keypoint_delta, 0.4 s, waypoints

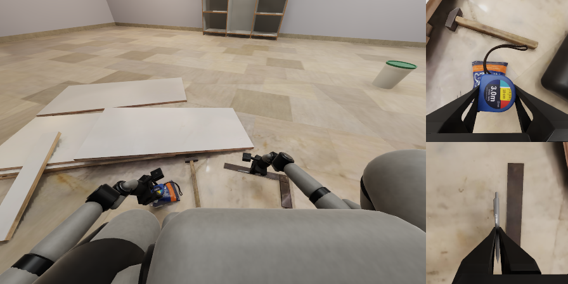R 228 667 416, -34 94 9, 25 0 97, 7. L -245 618 277, 42 87 27, 53 0 -85, 60. Base. Camera 738, 1 72 69, 100 -2 0

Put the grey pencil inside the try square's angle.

R503513498501500503499500494 L500500500479500534522500465
